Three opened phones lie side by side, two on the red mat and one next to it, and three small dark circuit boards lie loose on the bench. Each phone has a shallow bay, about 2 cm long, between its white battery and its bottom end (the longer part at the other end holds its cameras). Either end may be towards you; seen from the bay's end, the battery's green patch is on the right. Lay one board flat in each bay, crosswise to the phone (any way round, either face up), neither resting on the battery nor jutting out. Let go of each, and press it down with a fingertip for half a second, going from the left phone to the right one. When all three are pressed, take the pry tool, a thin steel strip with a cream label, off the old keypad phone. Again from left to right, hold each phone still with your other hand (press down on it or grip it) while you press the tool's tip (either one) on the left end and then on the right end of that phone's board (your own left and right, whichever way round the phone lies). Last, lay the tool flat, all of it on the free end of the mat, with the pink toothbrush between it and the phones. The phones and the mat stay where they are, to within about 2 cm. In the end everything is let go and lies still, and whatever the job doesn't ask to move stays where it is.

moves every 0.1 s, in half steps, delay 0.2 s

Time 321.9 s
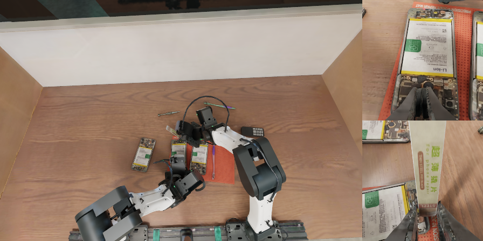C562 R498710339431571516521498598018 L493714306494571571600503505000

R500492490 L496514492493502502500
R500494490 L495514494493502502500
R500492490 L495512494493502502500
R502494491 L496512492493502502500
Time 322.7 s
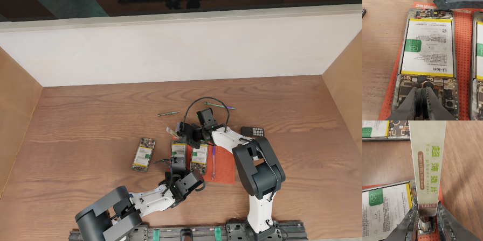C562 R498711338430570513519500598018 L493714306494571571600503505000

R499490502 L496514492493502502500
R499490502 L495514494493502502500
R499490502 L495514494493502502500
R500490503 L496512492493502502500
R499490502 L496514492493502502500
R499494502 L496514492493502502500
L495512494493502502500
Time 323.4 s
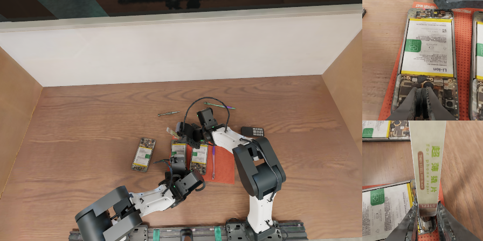C562 R498710338430570514519500598018 L493714306494571571600503505000

L495512494493502502500
L496514492493502502500
R500504500 L496514492493502502500
R501508498498500499490 L496512492493502502500
R502516497497500498490 L496514492493502502500
R502522497495500496490 L496514492493502502500
R502524497495500496490 L496514492493502502500
R502528497494502495490 L495512494493502502500
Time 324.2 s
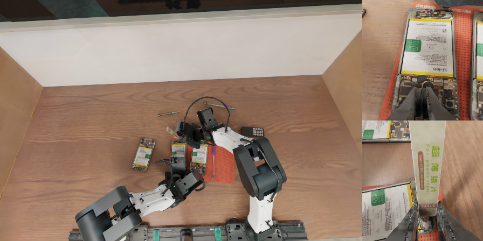C562 R498710338430570514519500598018 L493714306494571571600503505000

R502534494492502497490 L495514494493502502500
R504538495491502495490 L496514492493502502500
R503542492491502495490 L496514492493502502500
R503548492489502494490 L496514492493502502500
R503548492489502494490 L496514492493502502500
R503546492489502494490 L495514494493502502500
R503542492491502495490 L495514494493502502500
R504540495491502495490 L496512492493502502500
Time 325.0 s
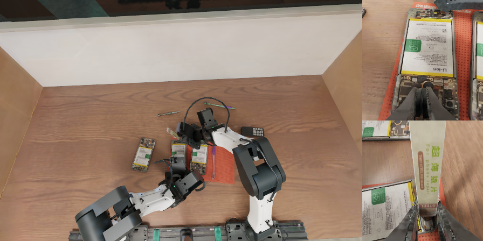C562 R498711337430571513519501598018 L493714306494571571600503505000

R504540495491502495490 L496514492493502502500
R502540494491502495490 L496512492493502502500
R502530497492502497490 L496512492493502502500
R501516498 L495512494493502502500
R501516498 L498512493493502502500
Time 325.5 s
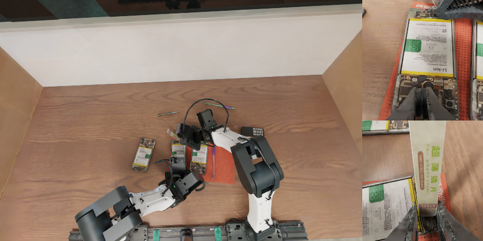C562 R498713337431571511519503598018 L493714306494571571600503505000

R501518498 L496514492493502502500
R504520498 L496512495493502502500
R504522498495502496490 L495512494493502502500
R505524496494502495490 L496514492493502502500
R505524496495502494490 L496514492493502502500
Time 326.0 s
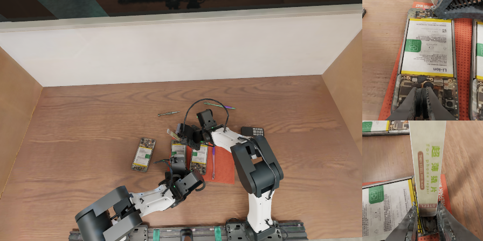C562 R498714337430571511519503598018 L493714306494571571600503505000

R505522496496502495490 L496514492493502502500
R507522498496502495490 L495514494493502502500
R507522498495502494490 L495514494493502502500
R507522498495502494490 L496512492493502502500
R507522498496502495490 L496514492493502502500
R507522498496502495490 L496512492493502502500
R507524498495502494490 L495514494493502502500
R507522498495502494490 L496512492493502502500
R507522498496502495490 L496514492493502502500
R507522498496502495490 L495514494493502502500
R507522498495502494490 L495514494493502502500
R507522498495502494490 L496512492493502502500
R506516499496502495490 L496514492493502502500
R506510499498502496490 L496512492493502502500
R502478507507502498490 L498506493494502501500
R499448512514502501490 L501498496497502498500
R498426516519502505490 L507470501501502488500
R497406520524502506490 L515444504508502481500
R513410515521506506490 L519436505509502479500
R530426510516510505490 L518438506510502480500
R570456504510520503490 L540454501505500486500
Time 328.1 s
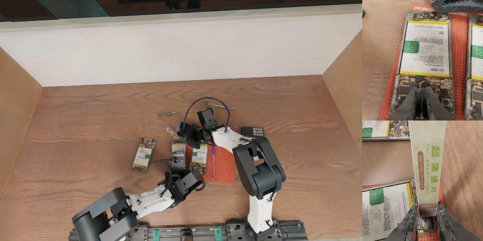C562 R498708338429569515520498598018 L494710306498570572600498505000

R602474506509528502490 L565460495503500490500
R592488505504524501490 L601466494503500490500
R565496505503514500490 L612480496503498492500
R530494503504506501490 L585500498502494497500
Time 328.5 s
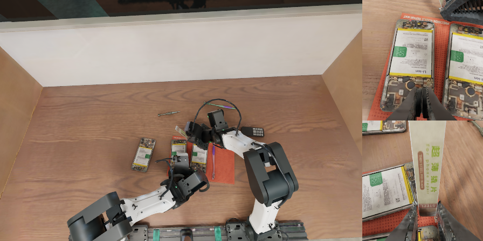C562 R512709338432570523531499595018 L503706305502570571600496502000

R513490503504502501490 L556510500504492498500
R505484504506500502490 L525506504504492498500
R504482505507498501490 L512498504506494499500
R504482505507498501490 L507486508507496498500
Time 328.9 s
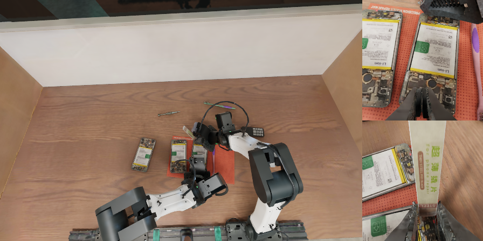C562 R515710337433571524534501594018 L514711303499572569600499502000

R504482505507498501490 L509482507505496496500
R504482505507498501490 L508480509505496496500
R504482505507498501490 L509480507506496495500
R502482504506500502490 L507480508506498495500
